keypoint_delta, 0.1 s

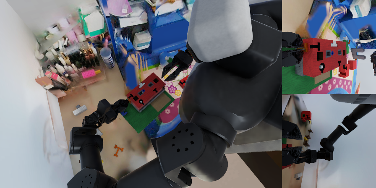R 113 782 368, -71 0 -71, -71 0 71, 15. L -76 925 291, 64 49 59, 68 0 -74, 0. Camera 1000, 0 94 34, 100 0 0

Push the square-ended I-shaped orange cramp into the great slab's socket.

R500500500500500500500500500 L498499501500500500500499500
